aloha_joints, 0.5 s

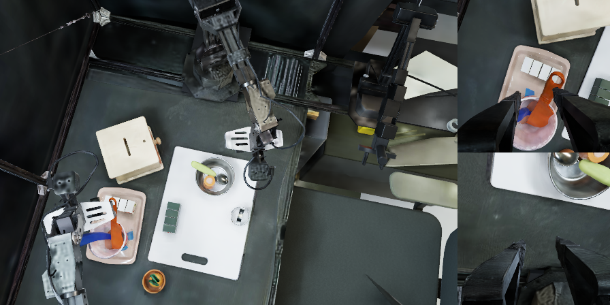R joints 34 -6 19 -8 79 21, -151 -200 162, 16 3 -99, 95 27 16, 28. L joints 26 2 -5 -2 65 1, 200 50 262, 17 -43 -89, -91 -41 2, 29. Camera -154 107 1286, 4 -24 -97, -98 -20 1
[0.458, 0.032, -0.093, -0.032, 1.126, 0.020, 0.47, 0.602, -0.099, 0.335, -0.144, 1.385, 0.368, 0.45]

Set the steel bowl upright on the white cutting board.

[0.458, 0.032, -0.093, -0.032, 1.126, 0.020, 0.49, 0.605, -0.116, 0.334, -0.142, 1.399, 0.375, 0.46]
